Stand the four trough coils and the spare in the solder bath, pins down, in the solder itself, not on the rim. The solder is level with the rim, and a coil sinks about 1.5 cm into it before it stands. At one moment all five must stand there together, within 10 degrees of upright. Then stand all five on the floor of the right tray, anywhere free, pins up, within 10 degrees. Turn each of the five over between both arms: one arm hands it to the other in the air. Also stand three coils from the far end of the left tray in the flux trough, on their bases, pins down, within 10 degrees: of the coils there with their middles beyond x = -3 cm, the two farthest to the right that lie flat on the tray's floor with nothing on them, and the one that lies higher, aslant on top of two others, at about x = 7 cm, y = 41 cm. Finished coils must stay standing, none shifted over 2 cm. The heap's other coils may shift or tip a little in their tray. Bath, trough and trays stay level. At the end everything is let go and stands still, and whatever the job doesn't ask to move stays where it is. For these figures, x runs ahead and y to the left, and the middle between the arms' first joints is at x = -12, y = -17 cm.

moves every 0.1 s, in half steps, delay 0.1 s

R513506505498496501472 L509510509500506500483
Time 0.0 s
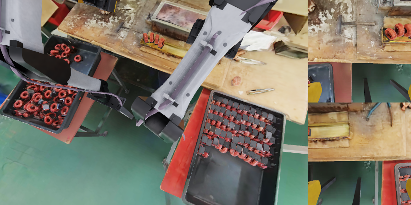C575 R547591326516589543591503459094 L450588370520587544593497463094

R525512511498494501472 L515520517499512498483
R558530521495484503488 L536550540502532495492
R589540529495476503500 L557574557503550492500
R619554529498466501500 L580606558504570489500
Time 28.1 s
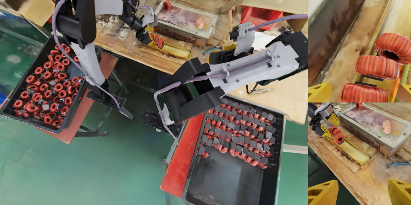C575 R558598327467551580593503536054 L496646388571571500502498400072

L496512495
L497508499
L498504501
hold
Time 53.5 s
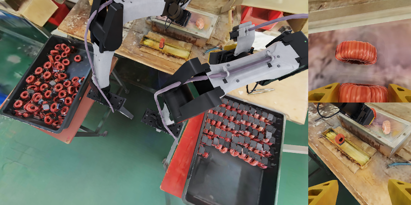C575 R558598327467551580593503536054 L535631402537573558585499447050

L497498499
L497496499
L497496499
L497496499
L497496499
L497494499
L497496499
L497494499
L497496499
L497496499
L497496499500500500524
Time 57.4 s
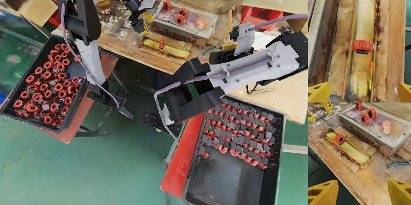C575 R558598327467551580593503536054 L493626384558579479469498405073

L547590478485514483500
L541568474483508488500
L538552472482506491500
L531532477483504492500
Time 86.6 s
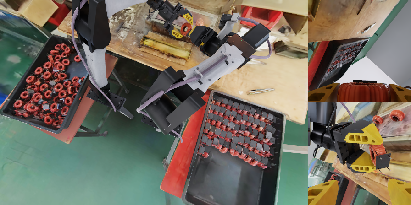C575 R539598346452528583568572515054 L535609363581542459558429540050

L485442463463506486490
L498480486481500498490
L498490492489500501490
L498490490492500502490
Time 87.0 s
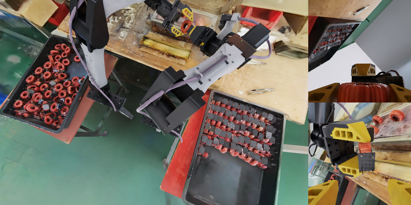C575 R539599346452528583568572515054 L535604361582531452555434551050

L498490490494500501490
L498490490
L498490490
L498490490
L498490490
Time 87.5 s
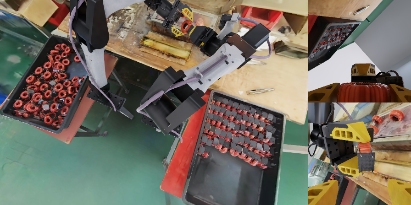C575 R540599347452528583568572515054 L535604361582531452555435552050

L498490490
L498490490
L498490490
L498490490
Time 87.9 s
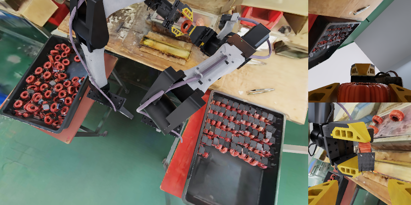C575 R540599347452528583568572515054 L535604361582531452555436553050

L497490493
L497490493
L497488493
L497488493
L497488495
L497488495
R498506510 L498492496
R496512520499498503500 L500498500500500500490
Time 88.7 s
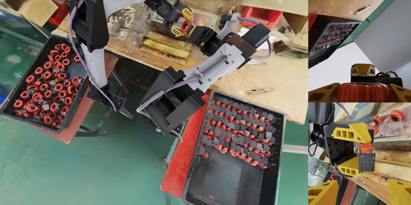C575 R540598347452528583569571516054 L534604361582531452556437554050

R486520531496500506500
R481528540493500510500
R470536549489502514500
R466536555486504517500
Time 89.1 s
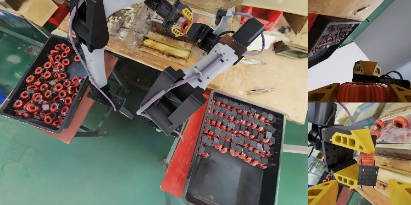C575 R537599353451526583572566522054 L534604361582531452556437554050

R473536546484508518500
R484536536482510519500
R497534521482510517500
R502530514484508514500
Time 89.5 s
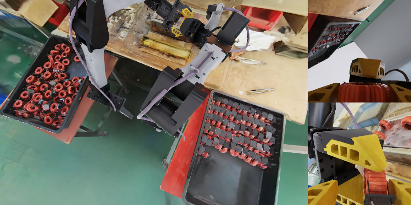C575 R532601360450526583570568522054 L534604361582531452556437554050

R506528508487506510500
R506526508491504509500
R505524506492504506500
R503524507490504507500
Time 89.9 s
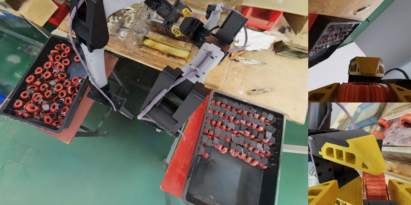C575 R531602361451526583569570519054 L534604361582531452556437554050

R503524505492502506500
R503524505492502506500
R504524505492502506500
R504524505492502506500
R504522505492502506500
R504522505492502506500
R504522505492502506500
R504522505492502506500
R504522505492502506500
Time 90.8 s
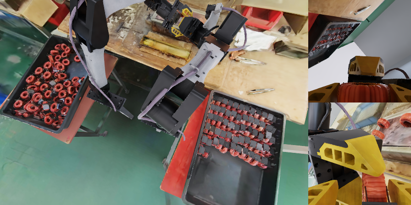C575 R531602361451527583569570518054 L534604361582531452556437554050

R503518503494502505500
R503512501495502504500
R500506500
R500506500
